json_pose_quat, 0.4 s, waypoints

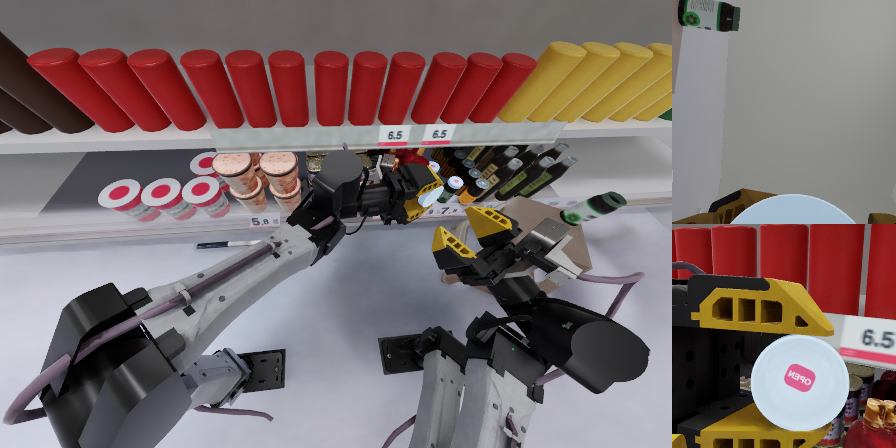R 211 -219 304, 87 46 18, 47 -88 3, 70. L 278 -192 303, 4 -100 6, 14 6 99, 44. Camera 77 11 572, 48 -8 -87, -9 -100 4
{"right": {"position": [0.211, -0.219, 0.304], "rotation": [0.176, -0.619, -0.164, -0.747], "gripper": 0.070}, "left": {"position": [0.278, -0.192, 0.303], "rotation": [0.726, 0.683, 0.065, -0.038], "gripper": 0.044}}

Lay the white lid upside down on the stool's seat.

{"right": {"position": [0.259, -0.195, 0.304], "rotation": [0.178, -0.619, -0.149, -0.750]}, "left": {"gripper": 0.034}}
